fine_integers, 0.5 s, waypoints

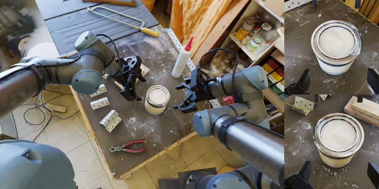R 365 -218 117, 20 60 -77, 95 -32 0, 88. L 411 -86 116, -21 -61 -77, -95 32 0, 88. Camera 81 -4 760, 43 -11 -89, -12 -99 6
36482,-21828,11739,-21409,-15316,-7701,8760,41102,-8563,11603,14692,-20477,5324,8756

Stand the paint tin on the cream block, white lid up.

37631,-18429,7269,-21410,-15310,-7696,8732,39905,-12047,7208,14697,-20472,5324,8760
